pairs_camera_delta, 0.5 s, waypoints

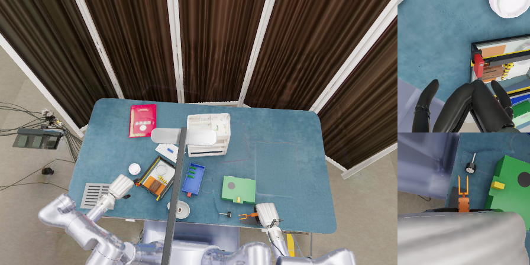R 264 379 1148, -40 38 84, -14 -93 35, 14, tips -11 99 107, -31 109 139, -31 74 86, -43 74 67, -58 71 57. L -326 278 1237, 47 44 77, 54 -83 14, 75, tips 26 82 133, 44 142 146, 34 77 77, 47 83 63, 62 81 51. Camera 1320, 1 -45 -89

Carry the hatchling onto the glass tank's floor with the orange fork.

R: position x=+21 y=+17 z=+11 rotation rx=-3.5 ry=+6.4 rz=+6.0 grip=-14 thumb thumb_x=+0 thumb_y=+0 thumb_z=+0 | L: position x=+0 y=+0 z=+0 rotation rx=-0.1 ry=+0.0 rz=+0.0 grip=+4 thumb thumb_x=+0 thumb_y=+1 thumb_z=-1
